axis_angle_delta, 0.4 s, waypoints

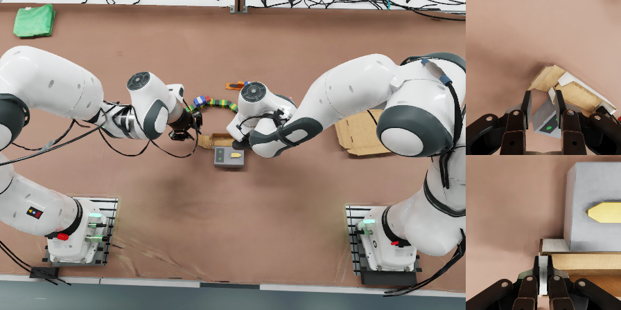R 311 -65 25, 0 -3 -100, 1 100 -3, 10. L 311 140 83, -1 -31 -95, 61 -76 25, 30. Camera -142 -15 1094, 35 1 -94, 2 -100 -1

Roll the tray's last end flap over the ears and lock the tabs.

right position: 0.1 0.0 0.0; rotation: -0.39 0.36 -0.85 0.1; gripper: 0.0
left position: 0.2 2.1 -0.4; rotation: -0.04 -0.34 -0.94 21.4
